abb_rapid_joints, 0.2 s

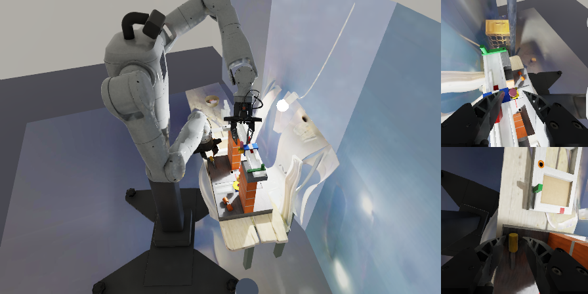R joints -75 -78 16 -94 -57 50 61, 217 91 56, 18 18 -97, 92 33 23, 34. L joints -30 -75 49 -105 -92 14 -18, 353 -72 310, -2 -50 -87, -100 4 0, 34. Camera 272 -894 1058, -1 73 -69, 100 1 0
T_ROB_R: MoveAbsJ [-75.4,-78.2,15.8,-93.8,-57.0,49.6,61.3], vmax, fine, tool0;
T_ROB_R: g_MoveTo 33.6;
T_ROB_L: MoveAbsJ [-29.7,-75.1,49.4,-104.6,-91.7,13.6,-18.3], vmax, fine, tool0;
T_ROB_L: g_MoveTo 34.0;

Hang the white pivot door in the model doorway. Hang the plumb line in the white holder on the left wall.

T_ROB_R: MoveAbsJ [-76.3,-78.9,16.6,-92.4,-57.1,48.7,60.5], vmax, fine, tool0;
T_ROB_R: g_MoveTo 32.4;
T_ROB_L: MoveAbsJ [-28.9,-75.8,49.3,-104.0,-91.7,13.5,-17.9], vmax, fine, tool0;
T_ROB_L: g_MoveTo 34.8;
